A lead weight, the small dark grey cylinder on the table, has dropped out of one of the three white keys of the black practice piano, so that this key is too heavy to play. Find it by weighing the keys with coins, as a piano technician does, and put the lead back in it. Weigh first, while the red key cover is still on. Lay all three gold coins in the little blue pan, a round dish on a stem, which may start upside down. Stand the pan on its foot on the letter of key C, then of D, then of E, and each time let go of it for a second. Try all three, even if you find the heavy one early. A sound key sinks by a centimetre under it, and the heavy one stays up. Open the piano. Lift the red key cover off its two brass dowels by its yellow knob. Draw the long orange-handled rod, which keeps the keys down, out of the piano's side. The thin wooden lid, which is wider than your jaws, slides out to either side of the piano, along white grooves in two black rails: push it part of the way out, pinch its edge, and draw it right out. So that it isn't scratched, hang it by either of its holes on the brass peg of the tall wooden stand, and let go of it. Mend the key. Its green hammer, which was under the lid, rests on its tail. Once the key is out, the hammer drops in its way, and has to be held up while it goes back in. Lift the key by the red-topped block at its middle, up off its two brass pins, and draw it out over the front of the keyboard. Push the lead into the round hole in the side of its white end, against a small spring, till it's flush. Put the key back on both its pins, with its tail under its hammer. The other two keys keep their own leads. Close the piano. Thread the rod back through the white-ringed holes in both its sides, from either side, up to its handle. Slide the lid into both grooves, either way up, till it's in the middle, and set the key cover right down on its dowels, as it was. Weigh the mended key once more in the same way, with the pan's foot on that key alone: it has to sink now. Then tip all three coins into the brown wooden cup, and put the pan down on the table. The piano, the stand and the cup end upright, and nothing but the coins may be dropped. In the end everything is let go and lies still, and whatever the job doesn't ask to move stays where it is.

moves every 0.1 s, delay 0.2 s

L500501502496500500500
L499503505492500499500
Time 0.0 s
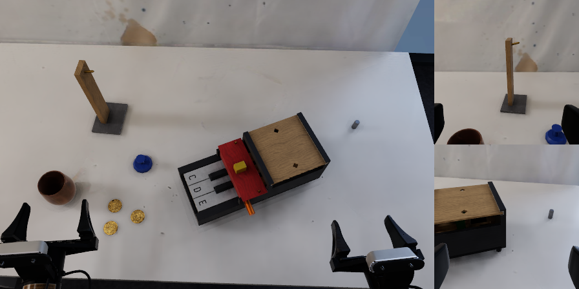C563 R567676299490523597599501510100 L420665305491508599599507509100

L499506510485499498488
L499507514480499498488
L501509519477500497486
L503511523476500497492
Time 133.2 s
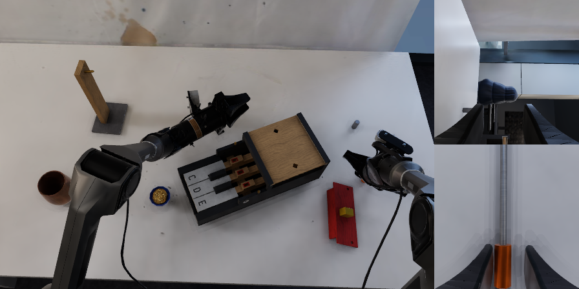C563 R596718341525592529577499436025 L515693382585501552501400500033

R468465486496479501493
R462473485495476501495
R459480485495475501493
R458484484495475501495
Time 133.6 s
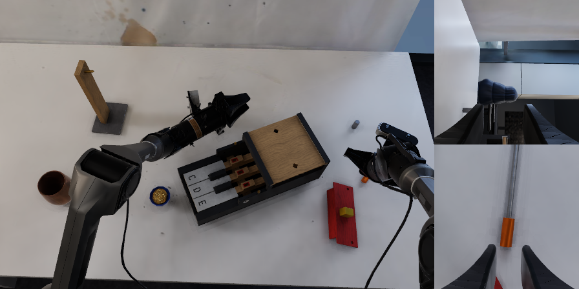C563 R591706338521594528585497448019 L515693382585501552501400500033

R457487483495475502494
R456488483495475502500
R455489484495475502495
R455489484495476502500
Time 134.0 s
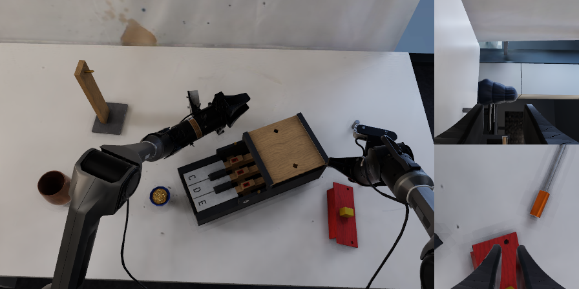C563 R578701333512596527596495473011 L515693382585501552501400500033

R455489484496476502494
R457488487497477502496
R468489492499483502500
R472489496499485502500
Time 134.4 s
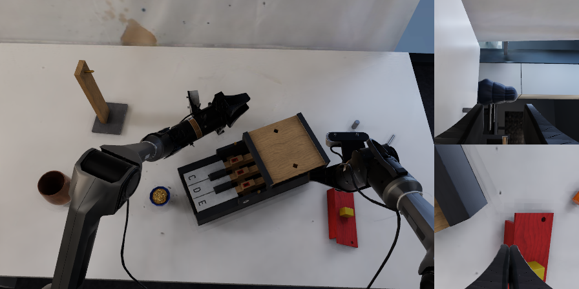C563 R565699328505598522600496499000 L515693382585501552501400500033

R474489497499487502500
R475489498500487502500
R477491498500489502500
R483493499500492502500
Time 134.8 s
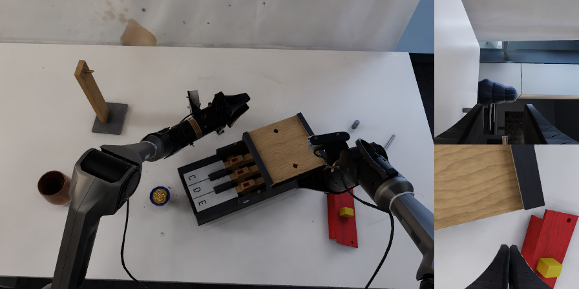C563 R557697326500598519599497515000 L515693382585501552501400500033

R484493500500493502500
R485494501500493502500
R485495501500493502500
R485496501500493502500
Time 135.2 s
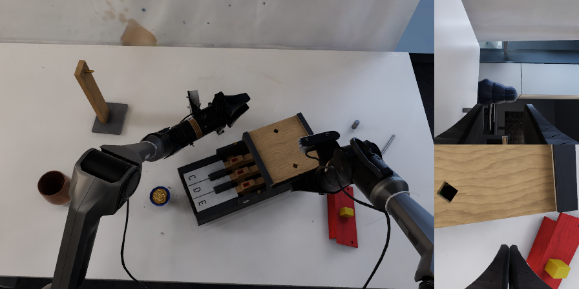C563 R553696325498598518597498523000 L515693382585501552501400500033

R485496501500493502500
R486496501500494501500
R489497501500496501500
R492497501
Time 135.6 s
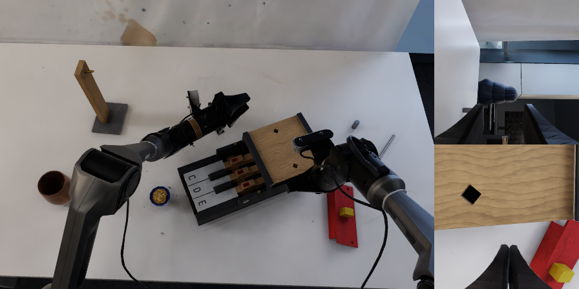C563 R551695326496598517596498529000 L515693382585501552501400500033

R494498501
R494498501
R494498501
R494498501
R494498501
R495498501
R496498500
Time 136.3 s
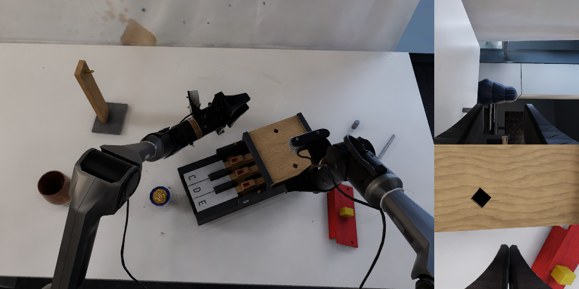C563 R549695326496598517595498531000 L515693382585501552501400500033

R498499500
hold
hold
hold
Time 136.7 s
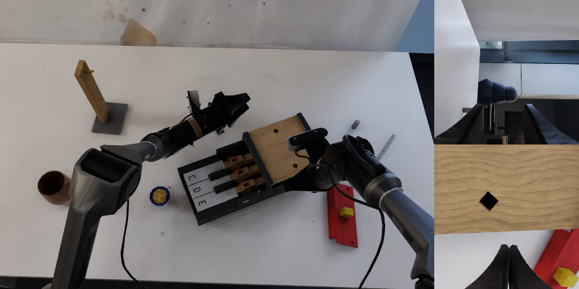C563 R548695326495598517595499532000 L515693382585501552501400500033

R496499509
R492499518
R489499524
R488499525
R489499524
R490499522
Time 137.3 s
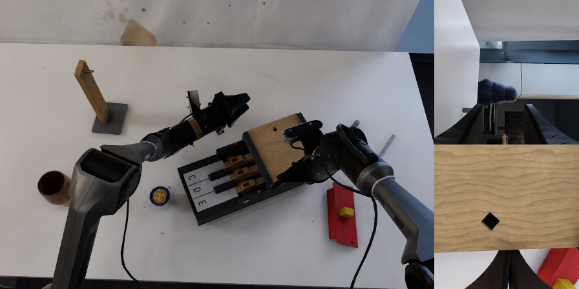C563 R546695332495598517594499533000 L515693382585501552501400500033

R492499517
R494499513
R495499511
R496500510
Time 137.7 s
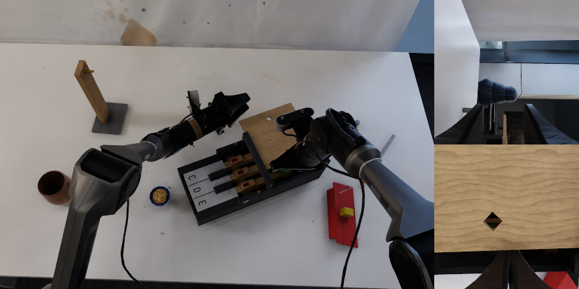C563 R543695339495598517594499533000 L515693382585501552501400500033

R497500508
R497499507
R497499508
R498499507
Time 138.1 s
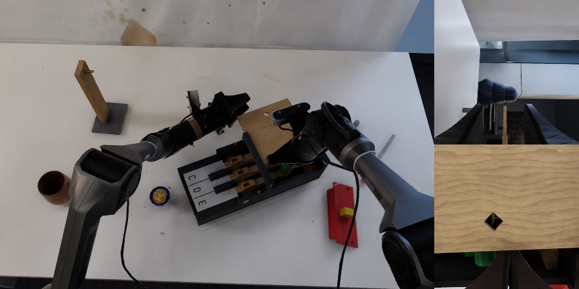C563 R541695342495599516594499533000 L515693382585501552501400500033

R499499506
R499499505
R499499504
R500499502
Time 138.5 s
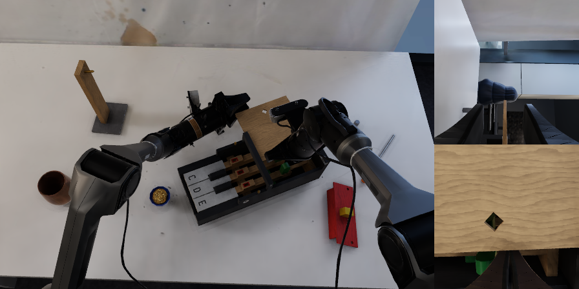C563 R540695344495599516594499533000 L515693382585501552501400500033

hold
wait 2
L502500493
L503500486
L504500482500501499500
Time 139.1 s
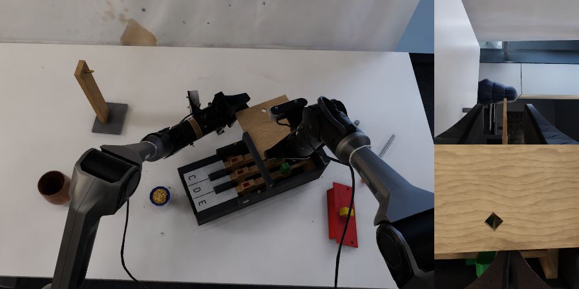C563 R540695344495599516594499533000 L515693382585501552501400500033

L508495479
L510492479501502499500
L510491480501503499500
L507491486
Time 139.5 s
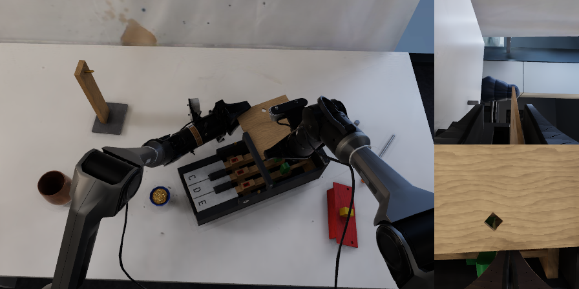C563 R540695344495599516595500532000 L515695376586502551501400502033

L503492493
L501492497502500499494
L501493498502500499494
L501493498501500499488
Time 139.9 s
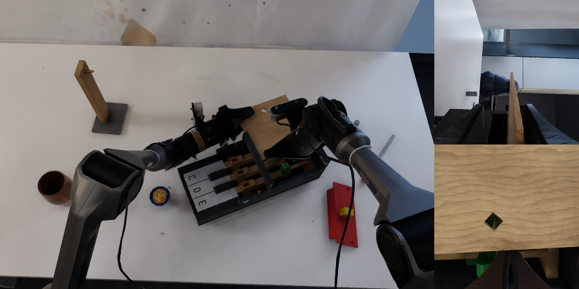C563 R540695344495599516595500532000 L517695373587502549501400502032

L501494498501500500488
L501494498501500500488
L501494498501500500490
L501496498500500500492
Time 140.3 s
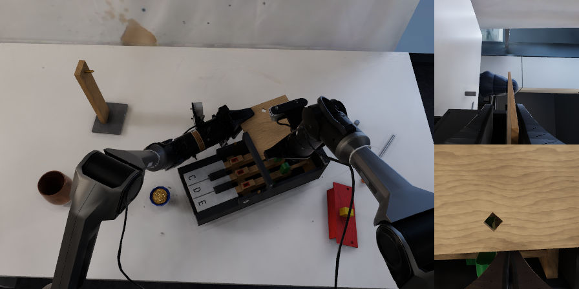C563 R540695344495599516595499532000 L517694373587501549501400501016

L501498498500499500495
L501501498
L501502498
L501501498
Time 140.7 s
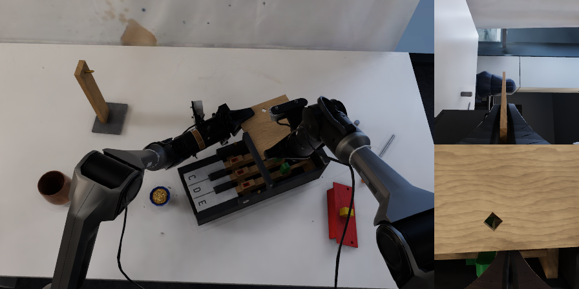C563 R540695344495599516595499532000 L517692373587500549500400500004

L498501507500501501504
L495500516
L491500523
L488500527
L484500529500497501500
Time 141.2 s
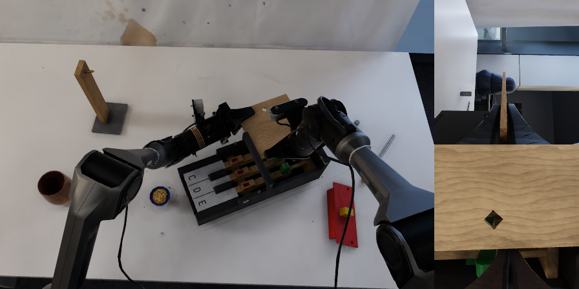C563 R540695344495599516595499532000 L518692374588499547499400500004

L480500532500494501500
L475500534500492501500
L472500535500489501500
L468500536499487501500
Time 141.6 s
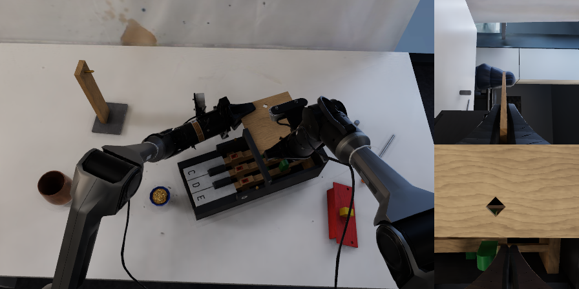C563 R540695344495599516595499532000 L518692377590499544499400500004

L466500536499486501500
L470501530499487500500
L469501530499487500500
L469501529499487500500
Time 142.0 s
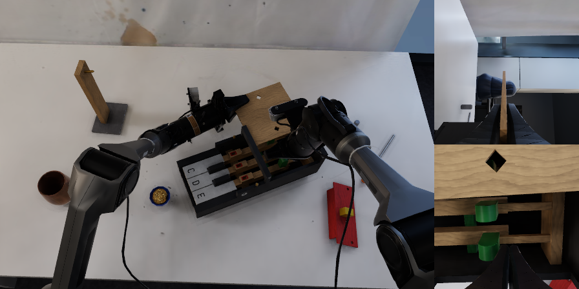C563 R540695344495599516595499532000 L514692383587499549500400499004

L472501526499489501500
L472501525499489501500
L472501525499489500500
L472501525499489500500
